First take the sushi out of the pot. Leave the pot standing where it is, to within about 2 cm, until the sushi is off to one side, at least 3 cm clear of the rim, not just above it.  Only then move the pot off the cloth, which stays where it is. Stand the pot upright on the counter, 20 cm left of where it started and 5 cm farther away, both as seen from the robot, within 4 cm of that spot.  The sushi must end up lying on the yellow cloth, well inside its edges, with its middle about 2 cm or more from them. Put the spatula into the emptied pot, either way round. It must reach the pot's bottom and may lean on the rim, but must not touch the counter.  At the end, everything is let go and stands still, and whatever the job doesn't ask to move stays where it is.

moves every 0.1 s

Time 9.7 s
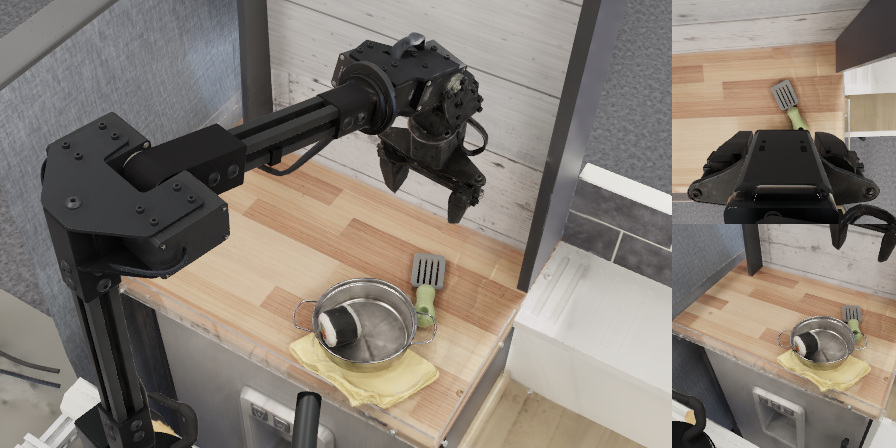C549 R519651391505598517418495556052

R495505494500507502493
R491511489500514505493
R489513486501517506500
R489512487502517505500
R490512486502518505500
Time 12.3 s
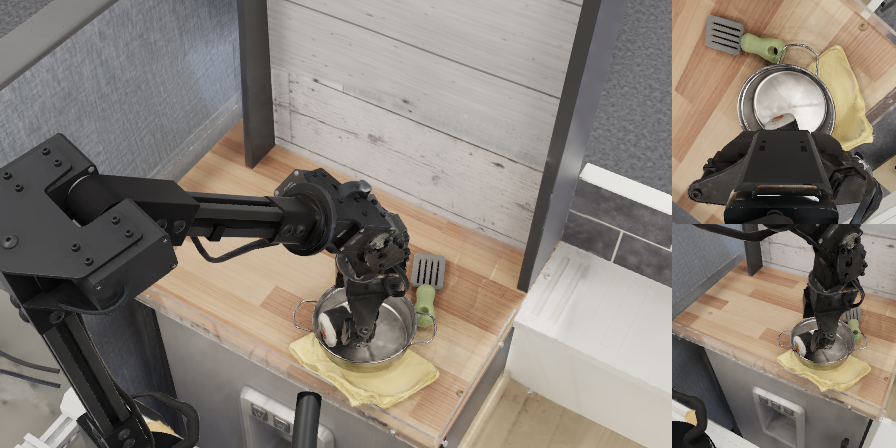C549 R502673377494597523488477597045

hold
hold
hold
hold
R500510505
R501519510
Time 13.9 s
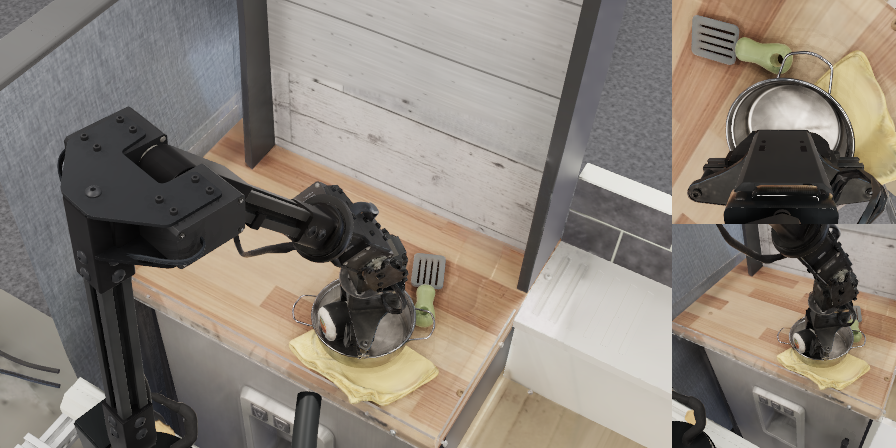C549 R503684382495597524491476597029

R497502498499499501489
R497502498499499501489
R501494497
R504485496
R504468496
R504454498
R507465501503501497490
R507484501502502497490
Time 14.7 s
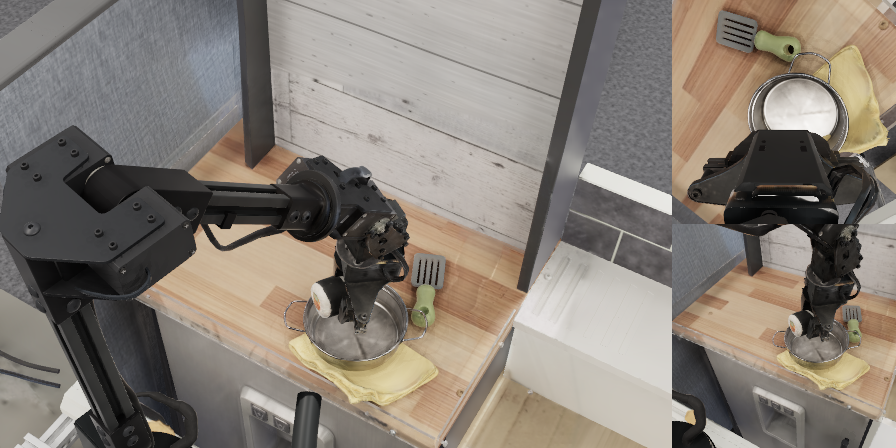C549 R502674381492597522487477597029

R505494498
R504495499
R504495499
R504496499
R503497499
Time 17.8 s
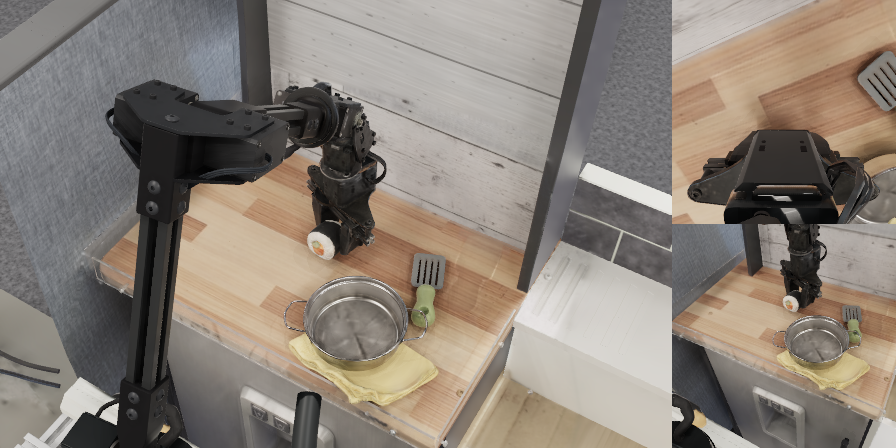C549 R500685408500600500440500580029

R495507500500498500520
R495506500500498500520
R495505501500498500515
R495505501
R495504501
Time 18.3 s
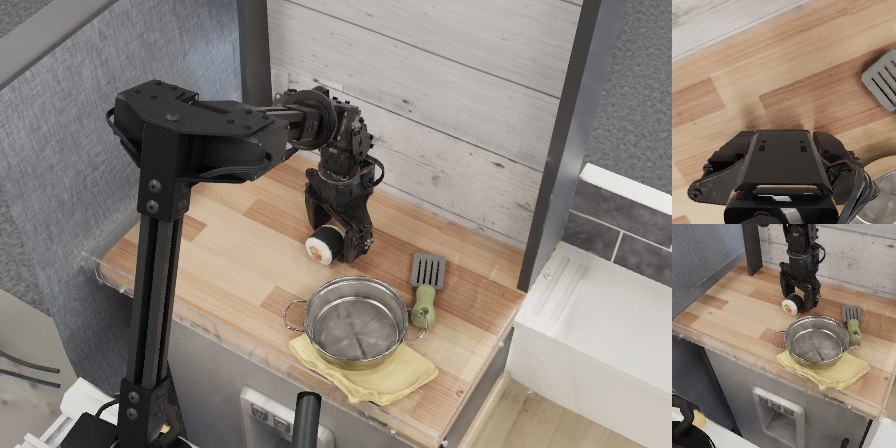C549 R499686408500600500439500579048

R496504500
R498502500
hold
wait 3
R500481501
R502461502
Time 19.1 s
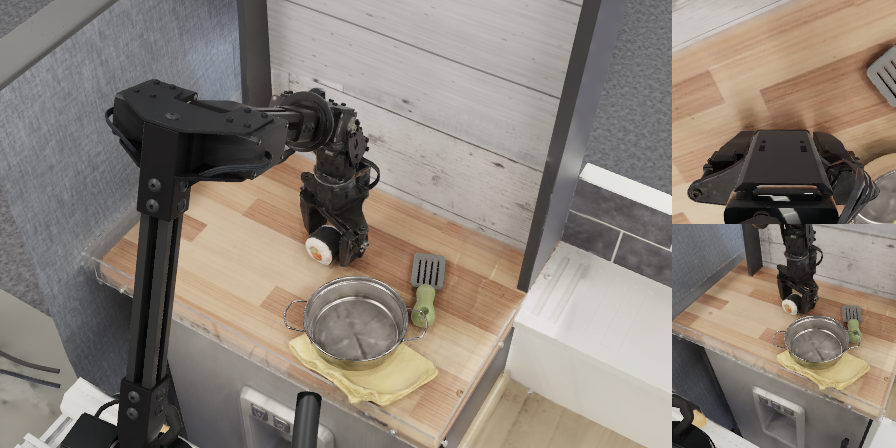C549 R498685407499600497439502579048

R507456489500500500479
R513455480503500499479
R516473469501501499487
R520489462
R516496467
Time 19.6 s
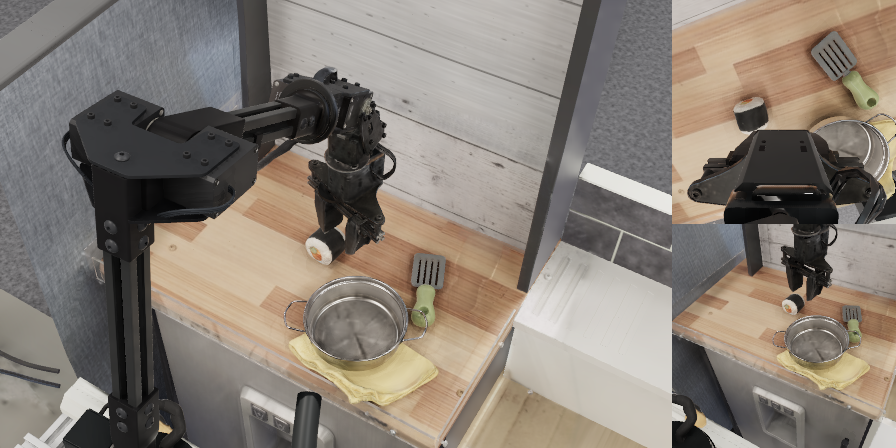C549 R501673397499600497436501577028

R516495468
R516496467
R516496468502503500500
R515498469
R514499472501503499500
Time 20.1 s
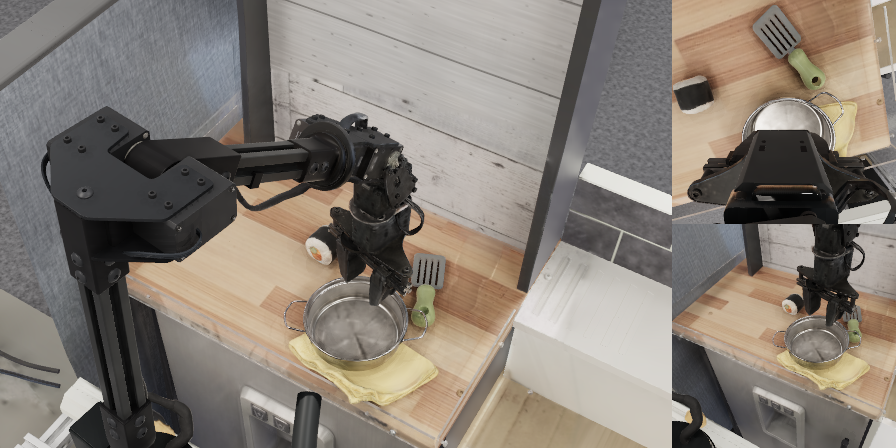C549 R507673382499600497435501576028

R513500474501503499500
R510499481
R508502486
R506505490
R505507492
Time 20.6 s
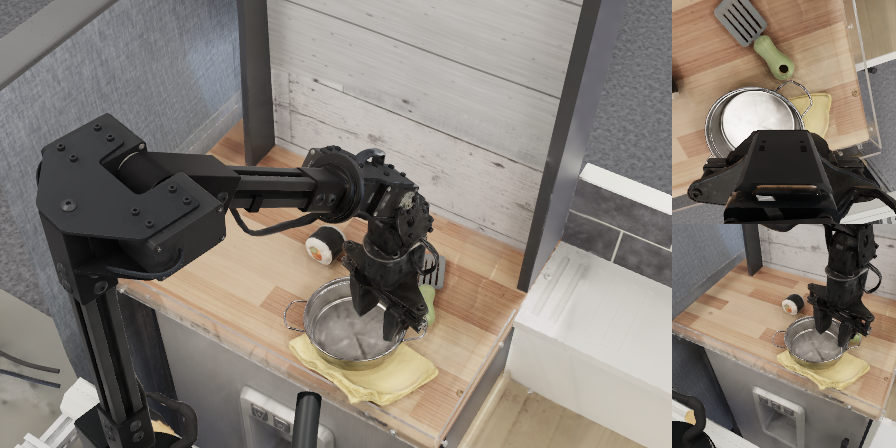C549 R509675375500600498435502576028

R504506494
R504505494
R503505493
R504505494
R504505494
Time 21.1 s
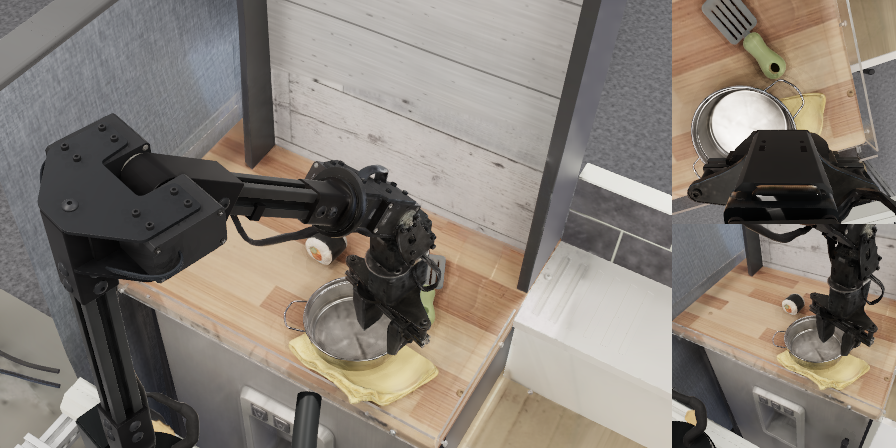C549 R510677373501600499435502576028

R503503495
R502501497
R502500498
R502500498
R502500498
R502500498
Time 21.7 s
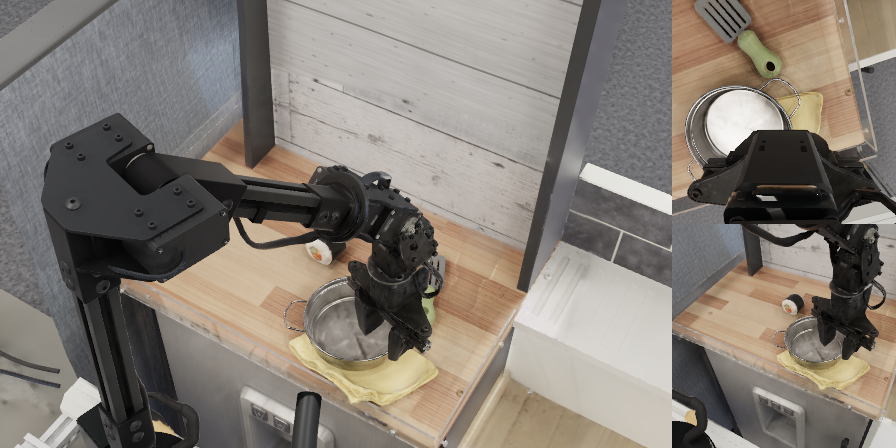C549 R511678372501600499436501577028

R502500498
hold
hold
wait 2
R500505499
R500510498
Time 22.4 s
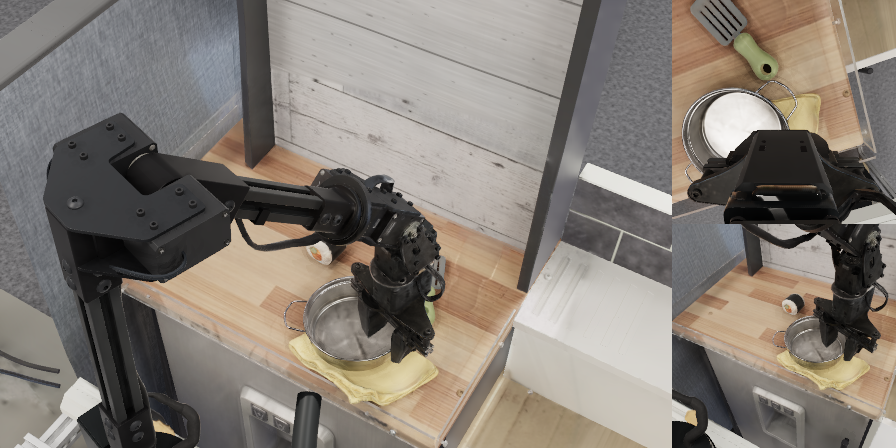C549 R511679371501600500437501577028

R499515498
R499514499
R499511499
R499508499
R499505500500500501472
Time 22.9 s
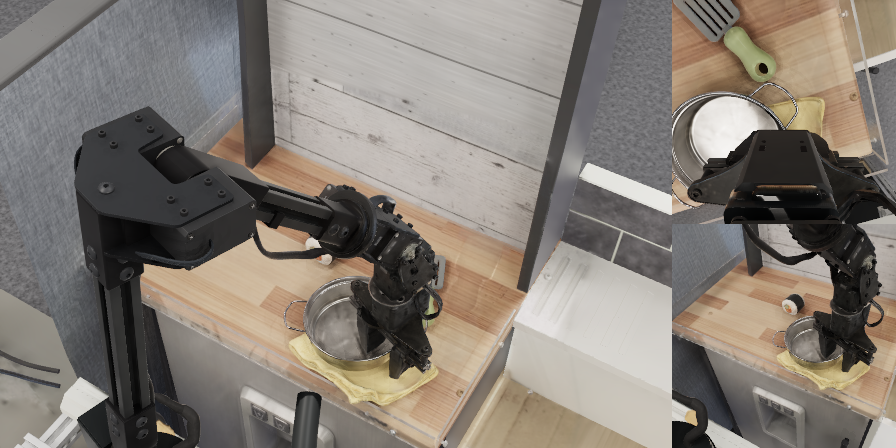C549 R511684371501600500437501577021

R499502500500500501472
R500500499500500500485
R500500499499500500493
R500501499499500500493
R500501499499500500493
R501492500
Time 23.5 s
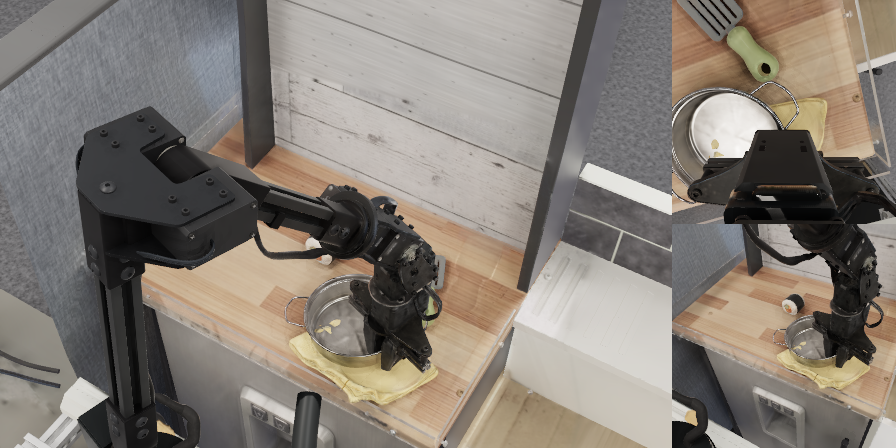C549 R511684371500600501436500577007

R502484501
R502468500
R501455500
R504465502502501497494
R503484501
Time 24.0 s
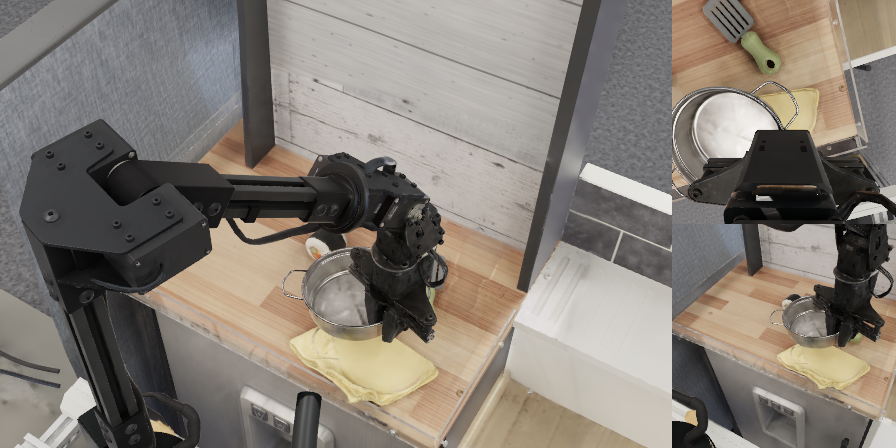C549 R511673371499600499436500576006

R501496499
R500497499
R500497499
R500497499
R500497499
R501498500
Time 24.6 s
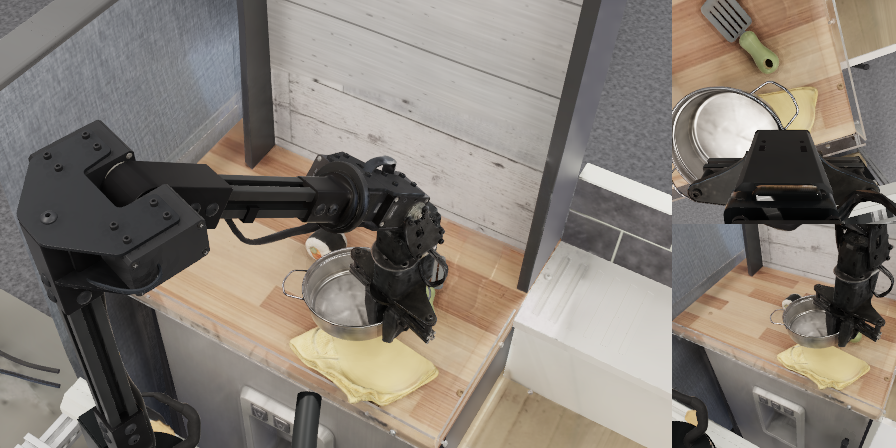C549 R511672371499600499436500577006

hold
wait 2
R491496511500499500494
R480494521500497501494
R477494524501495501494
R475497527501494501494
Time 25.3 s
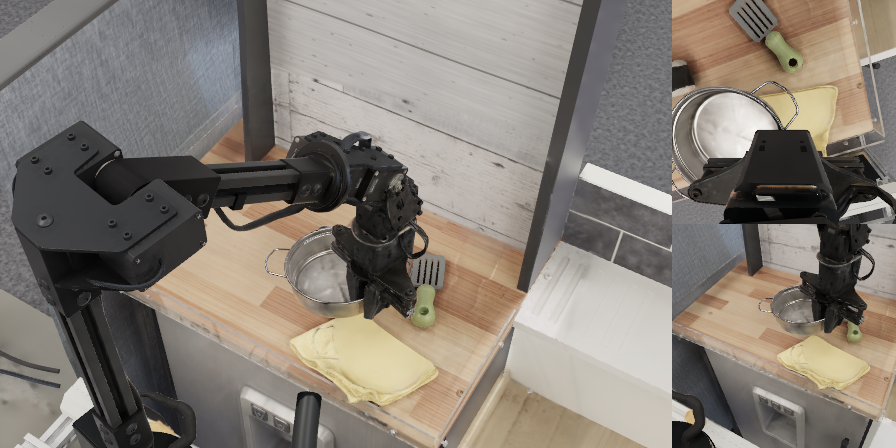C549 R507671376499600499436500577006

R473501528501495501494
R472503529501494501494
R471504529501494502494
R470504529501494502494
R471504527501495502494
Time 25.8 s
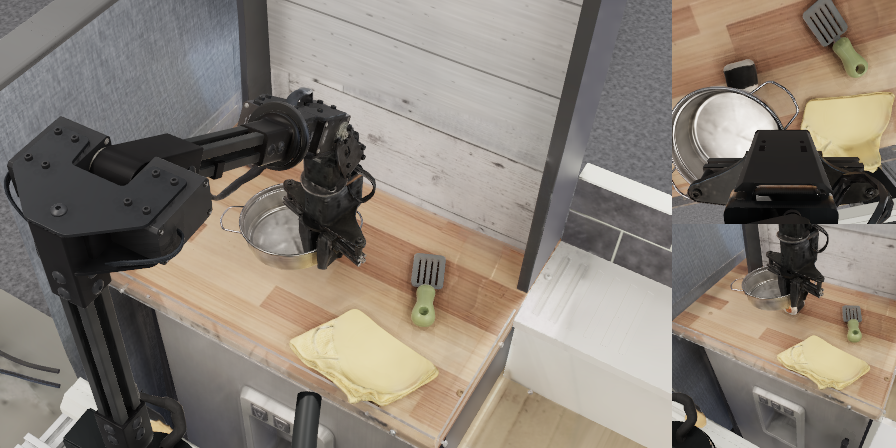C549 R495669390499600502431498573006

R471503527501495502494
R471503529501495501494
R471503528500494501494
R471510526500494502494
R472514526500495502494
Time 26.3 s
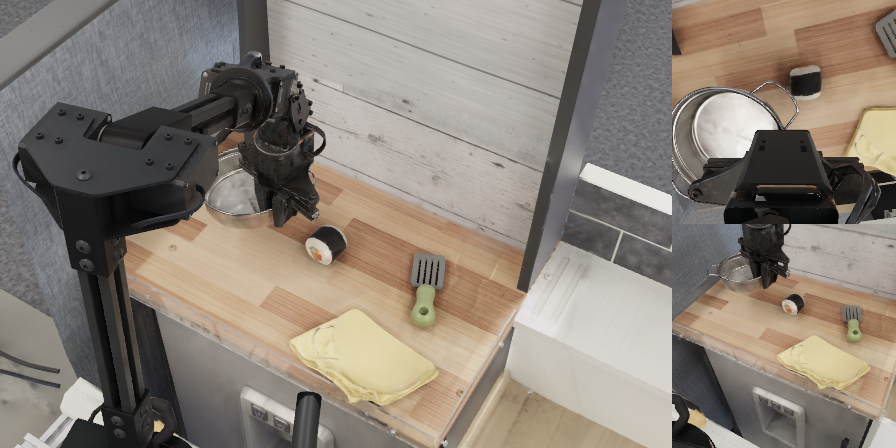C549 R485670402498600503427497569006

R475516523500496502494
R483520514500496501494
R490523506501497501494
R493523502
R493520500499497501494
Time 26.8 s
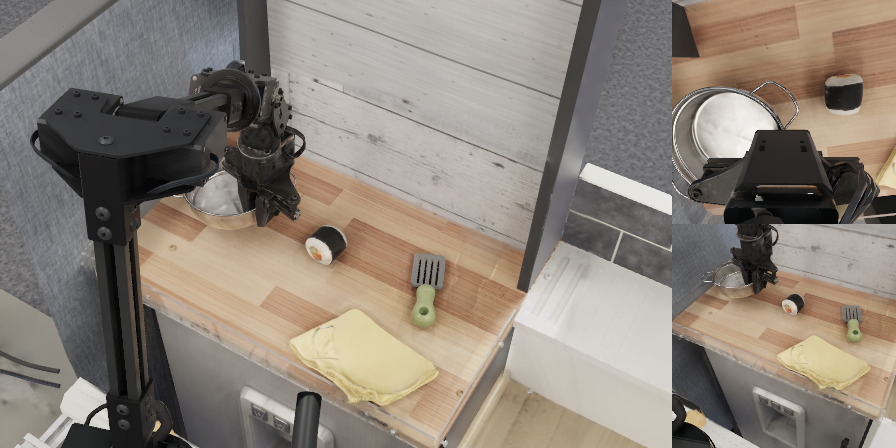C549 R480678408497600504426495567006

R493516499499497501494
R493514500
R494512500
R494512500
R494512500
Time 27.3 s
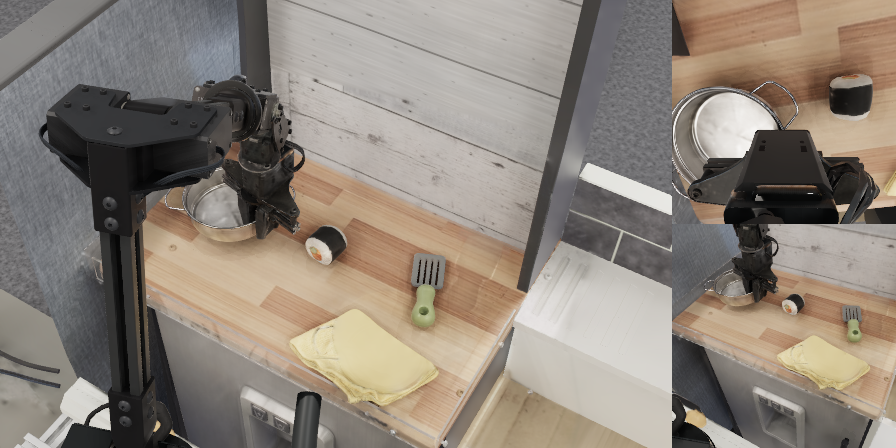C549 R480682408497600504426495567006

R495513500
R494512500
R494509500500498501522
R494506500500498501522
R495505500500498501517
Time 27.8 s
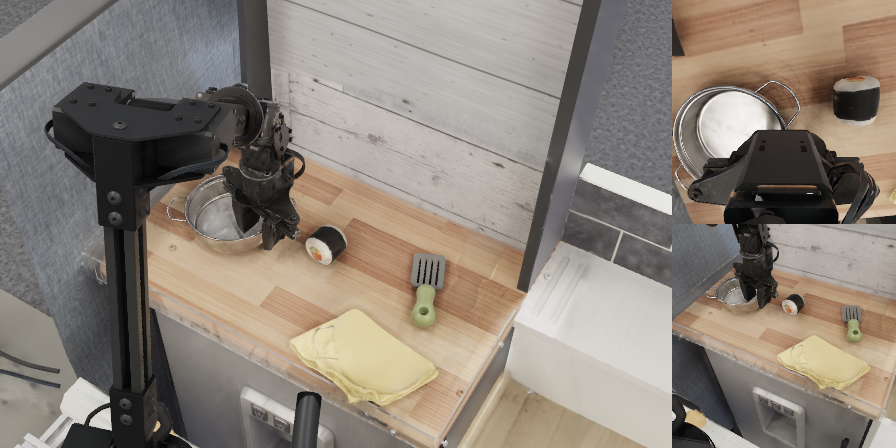C549 R480684409496600504426495567026

R495505499
R495504499
R495505499
R497504500
R498503500
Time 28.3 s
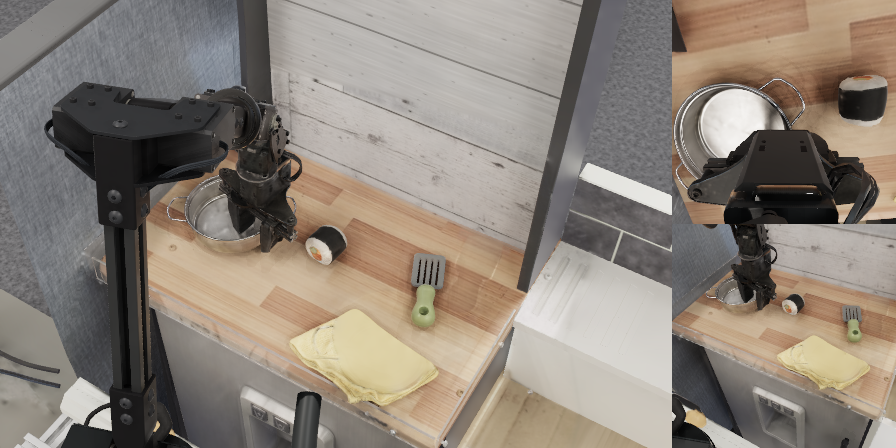C549 R479685409496600504425494566027

R498502499
hold
hold
hold
hold
R503480501
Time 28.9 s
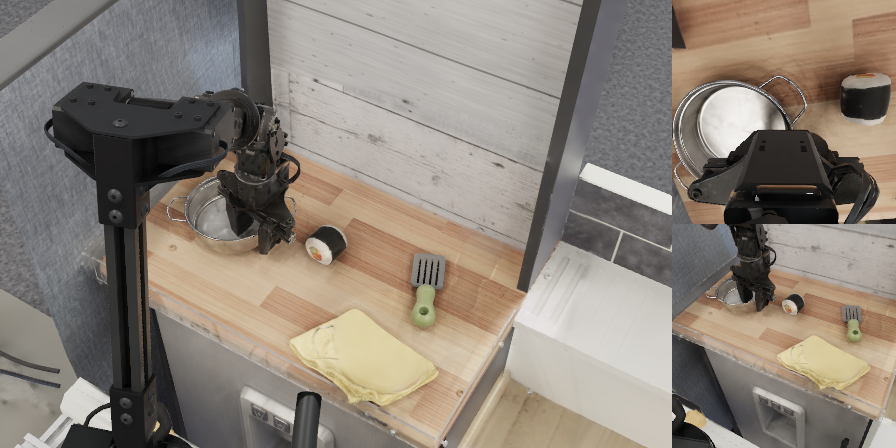C549 R478685408495600503424495565027

R506461502
R519456500500501498521
R531458501501501496521
R538480497499502497513
R538496497499503498500
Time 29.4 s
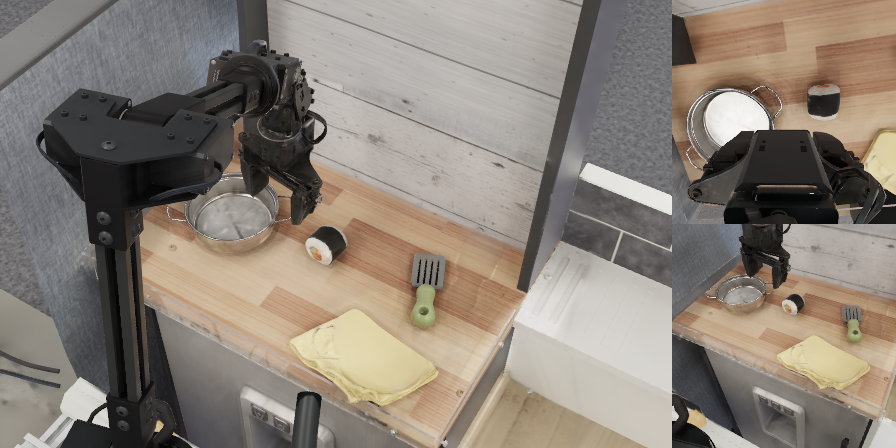C549 R487672408497600502423496564048

R532503495498503498500
R525502496498502498500
R517508496498502499500
R512510496
R510510496
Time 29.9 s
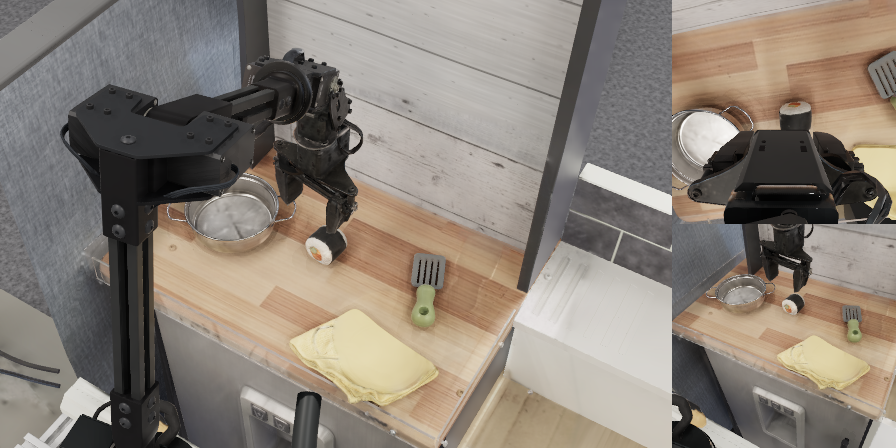C549 R494674407499600501424498565048

R509509497
R509508496498502499500
R508508496
R508508497
R509508497
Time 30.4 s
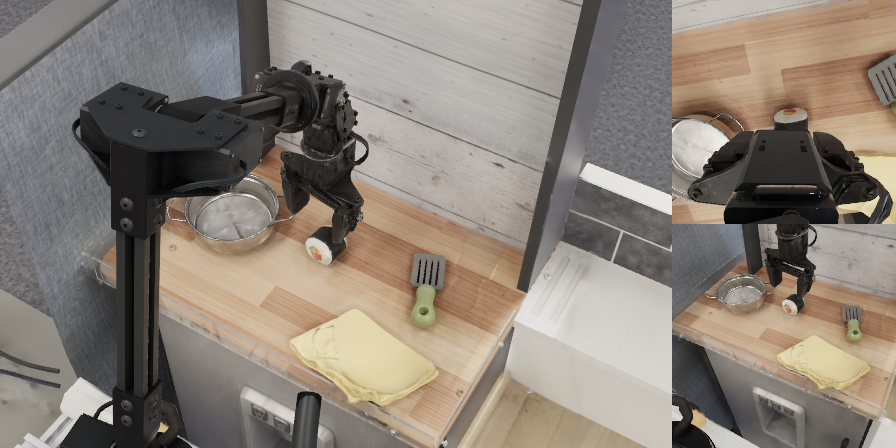C549 R495678407499600500424499565048

R508505497
R507502497
R506500498
R506500498
R505500498
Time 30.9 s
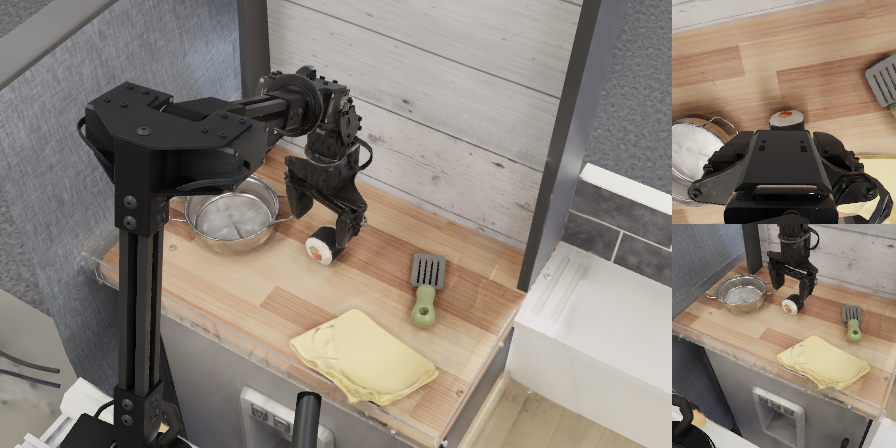C549 R496678407499600500425499566048

R504500498
R502500499
hold
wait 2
R500509500
R500517499
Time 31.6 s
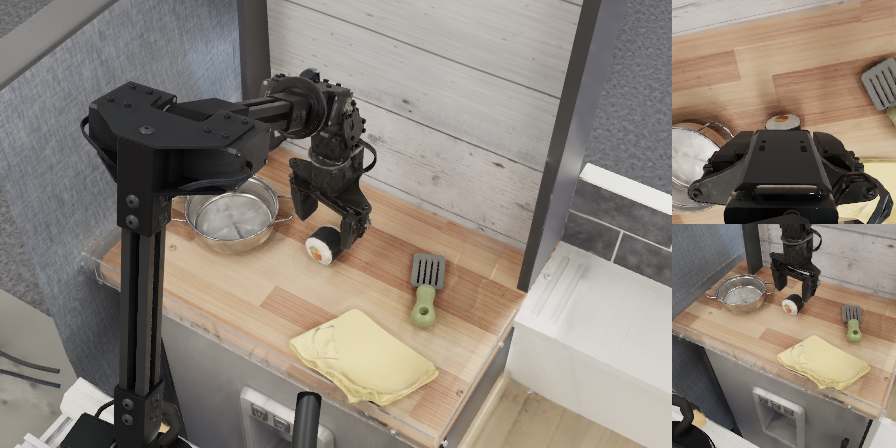C549 R497680407500600501425500566048

R497519498
R495516499
R496511501
R496508500
R496504500500500500469
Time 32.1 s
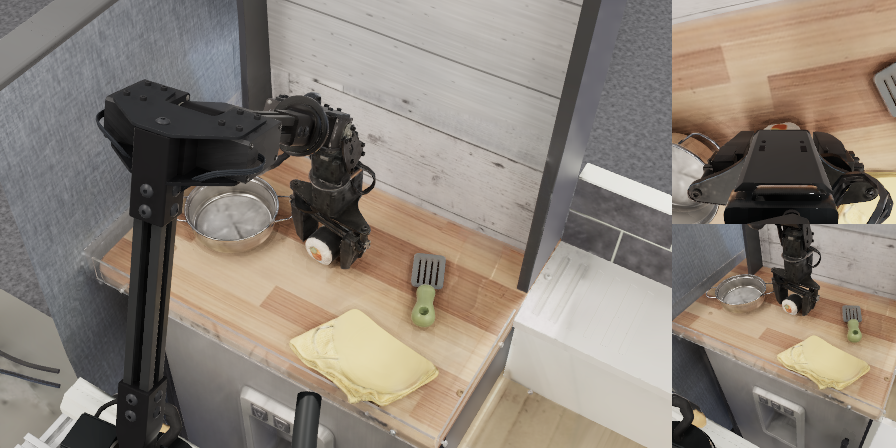C549 R497686406500600500425500566043

R497502501500500500469
R497501501500499500481
R497501500500500500491
R497501500500500500491
R498500501500499500491
R499491502
R499482503
R499471502
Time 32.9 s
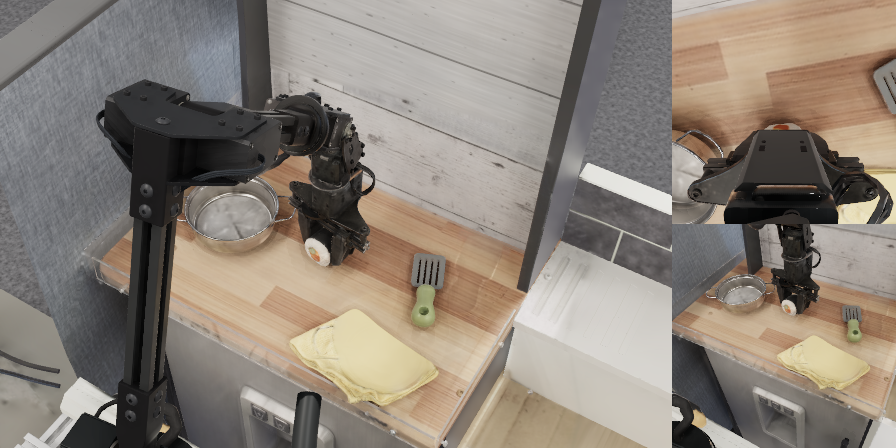C549 R497685405499600497425501566027

R499463502
R500472504
R499487503
R498496500
R498496500
R499496499
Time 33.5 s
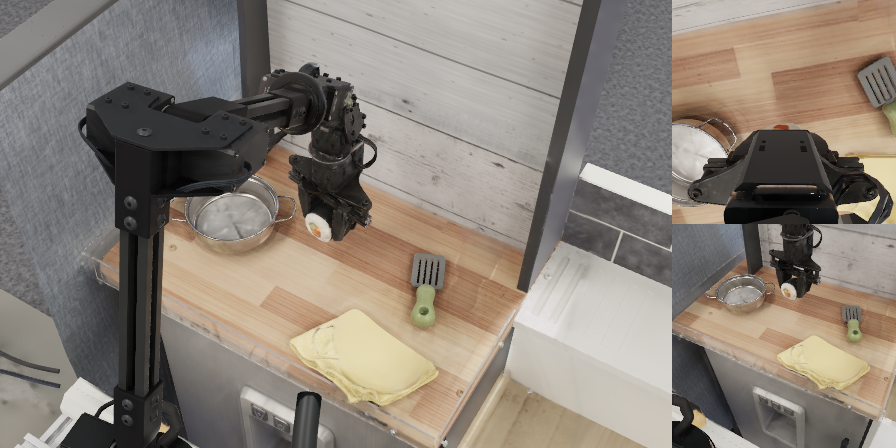C549 R497678406500600499425500566027

R498496500
R498497500
R499497501
R499498501
hold
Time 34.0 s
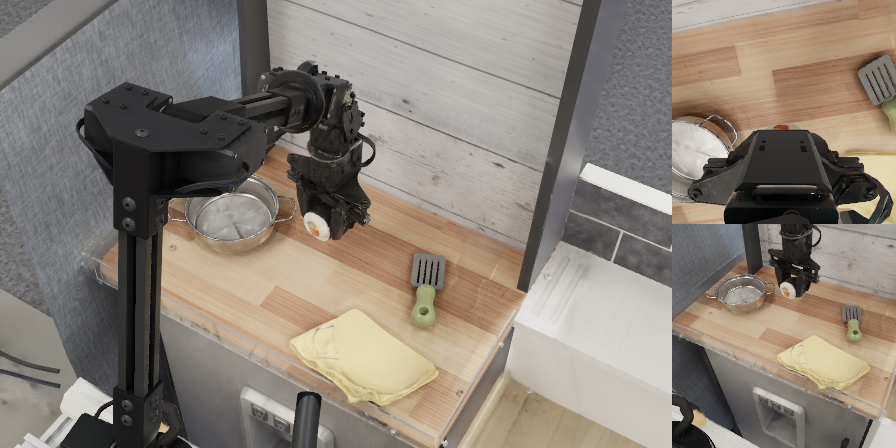C549 R497677406500600498424501565027

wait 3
R506497486500497500490
R510494473500493500490
R511493471500493500490
R514497468500494500490
R513500465501492500490
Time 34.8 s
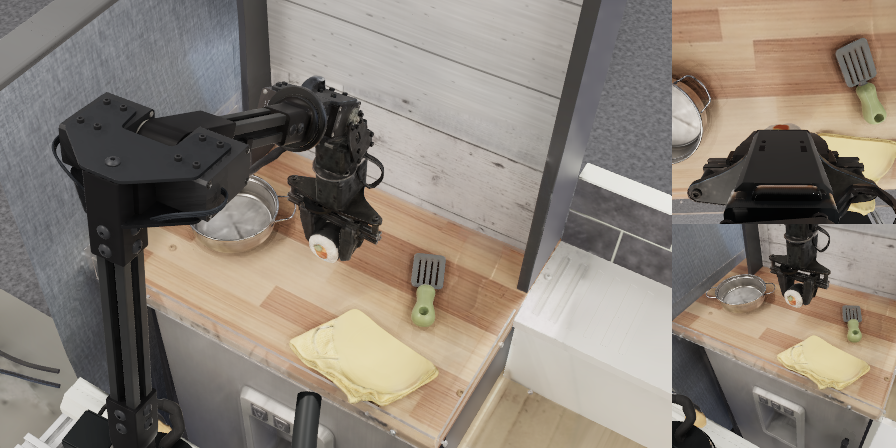C549 R499674395500600497416501554027

R513502465501493500490
R514502465501494500490
R513503464501492500490
R513503467501494500490
R510510476501496500490
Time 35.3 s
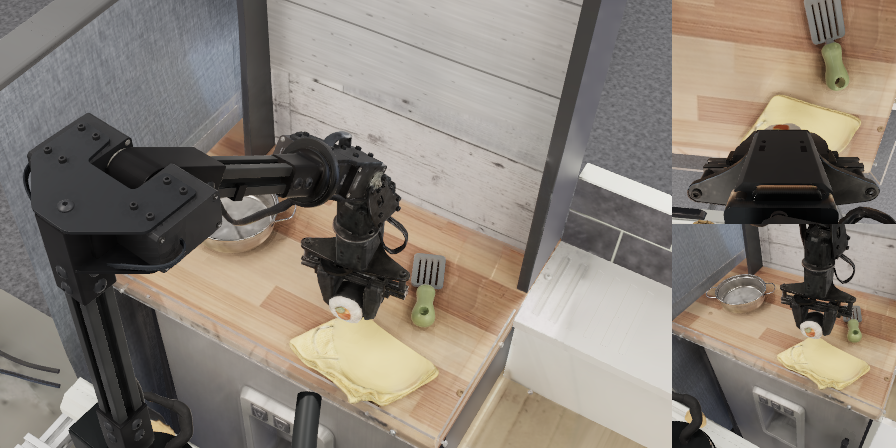C549 R504675379500600497408501540027

R507516484501497500490
R504517486501498501490
R503515488501498501490
R503511491
R502511494
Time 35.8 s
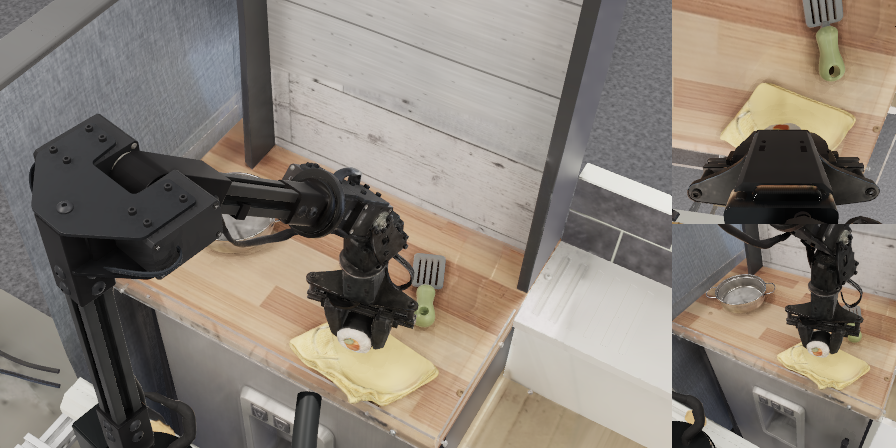C549 R505679374502600499406502534027

R502511497
R501512497
R501511497
R500512496
R501512496
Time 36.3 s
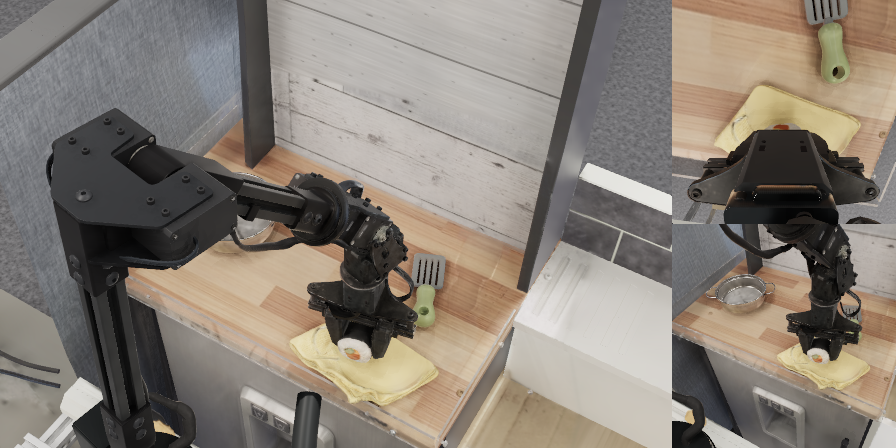C549 R505683374502600500406502534027

R502508497500501501519
R501505497500502501519
R501504497500502501513
R501504497
R501504497
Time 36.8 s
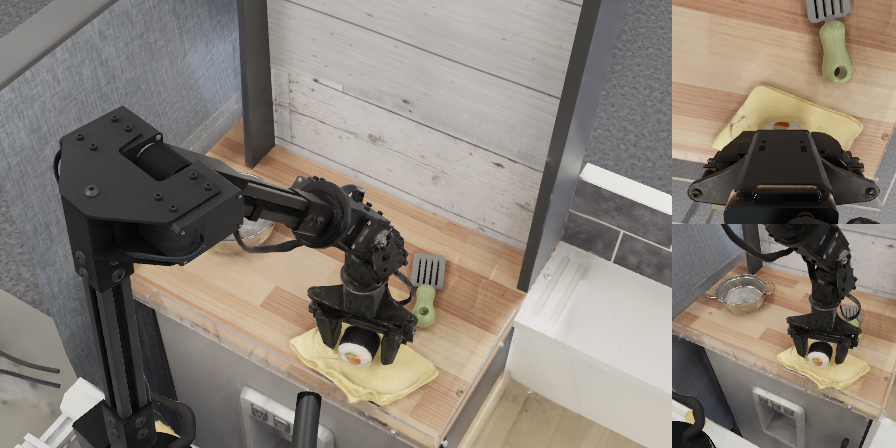C549 R505684374501600499406501534045

R501503498
R501503498
R501502499
hold
hold
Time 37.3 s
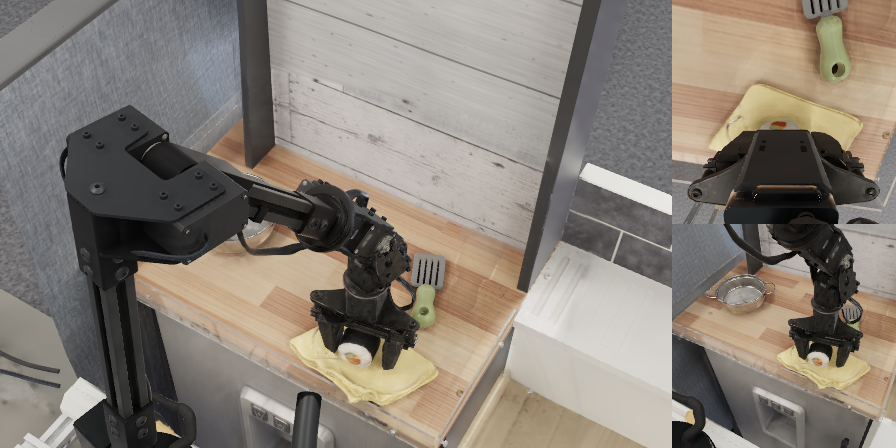C549 R506685373500600499407501536045

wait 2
R501479501500499500500
R502459501
R512460511501494499493
R523469522502490497493
R520482518500492498495
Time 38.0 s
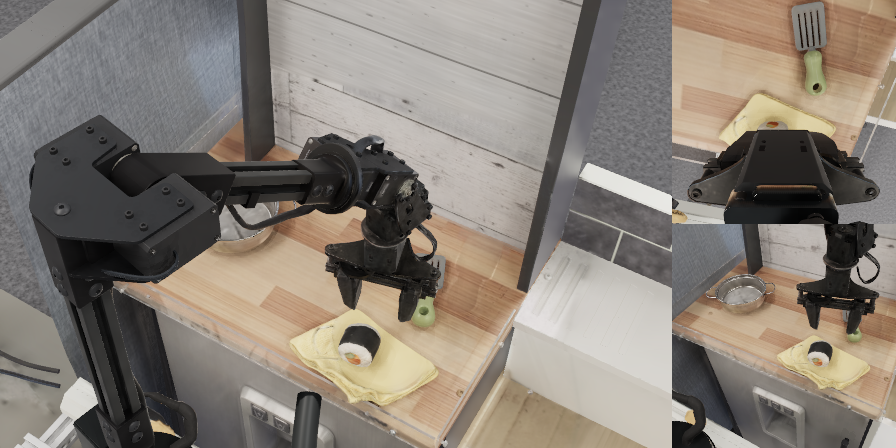C549 R509672377501600501404500529039

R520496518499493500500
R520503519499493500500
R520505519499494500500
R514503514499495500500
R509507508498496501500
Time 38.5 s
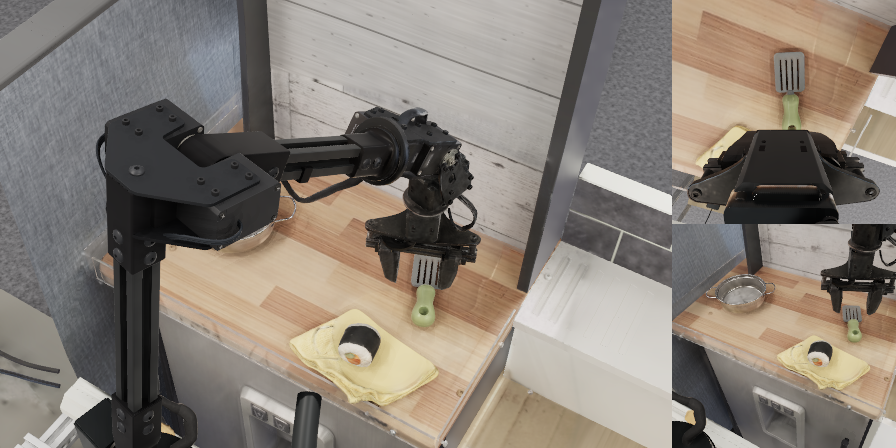C549 R519673386501600502402501519038

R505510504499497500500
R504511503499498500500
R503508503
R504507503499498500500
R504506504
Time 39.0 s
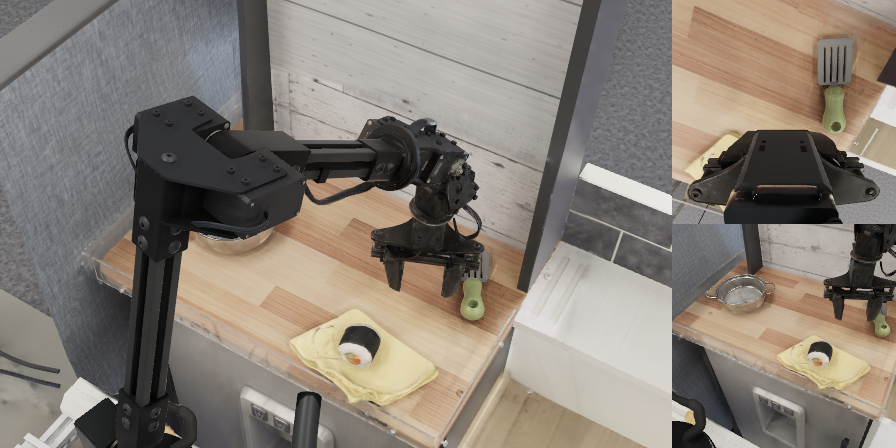C549 R520677387499600499401499516038

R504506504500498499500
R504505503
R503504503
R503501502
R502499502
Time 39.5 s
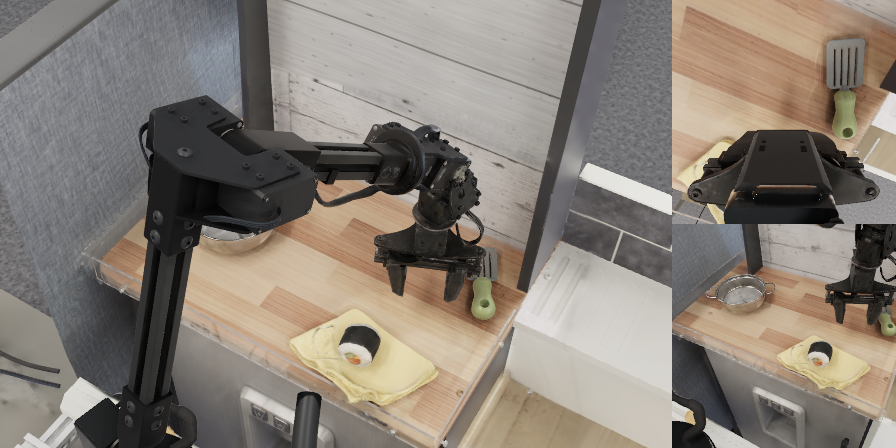C549 R521680388499600499401499514038

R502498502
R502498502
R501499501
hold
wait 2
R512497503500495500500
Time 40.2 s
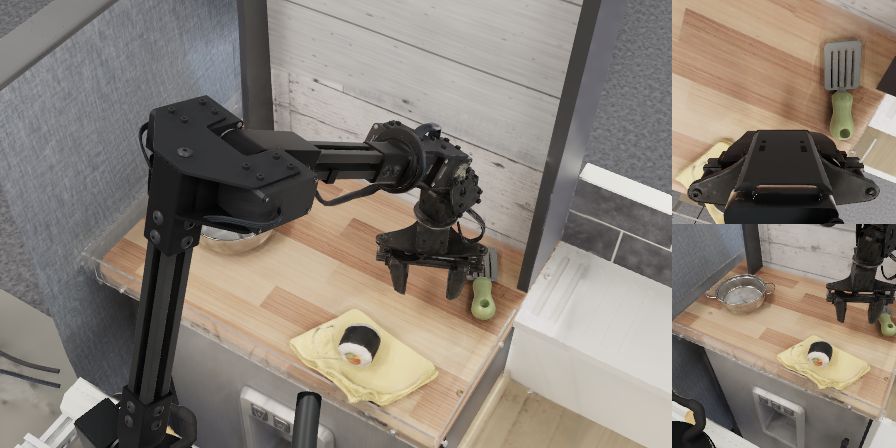C549 R522680389500600500401501512038

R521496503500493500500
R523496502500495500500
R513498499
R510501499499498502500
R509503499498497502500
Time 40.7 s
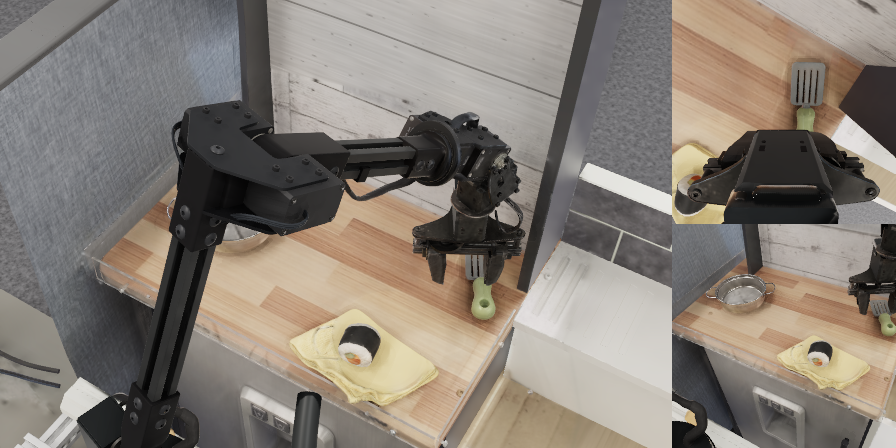C549 R531678391502600501400502504038

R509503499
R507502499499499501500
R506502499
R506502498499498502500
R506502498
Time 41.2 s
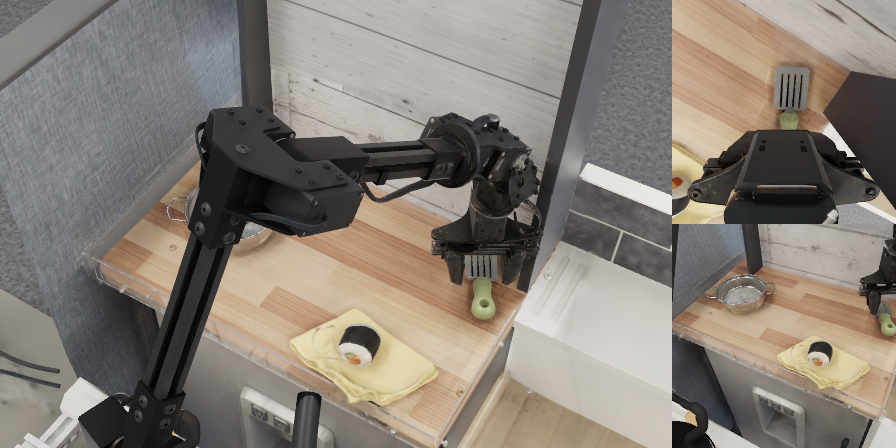C549 R535679391502600501400502500038

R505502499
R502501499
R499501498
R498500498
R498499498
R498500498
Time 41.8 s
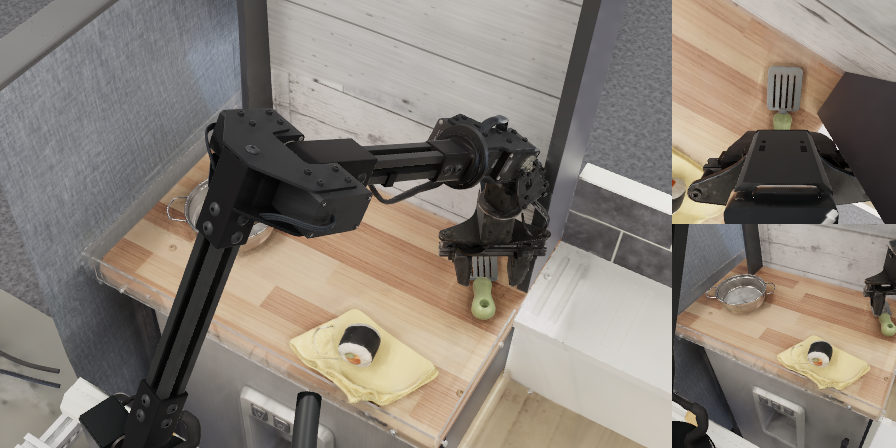C549 R536679392502600501400502500038

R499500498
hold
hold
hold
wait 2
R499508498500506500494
